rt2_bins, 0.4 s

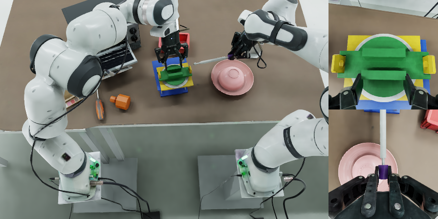R 414 -287 142, -2 37 -93, 98 20 6, 19. L 368 -29 133, -47 -10 -88, -18 98 -2, 62. Camera -317 18 1165, 42 0 -91, -2 -100 -1

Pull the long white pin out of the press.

0 168 123 127 127 129 139 255 128 128 128 128 128 128 191
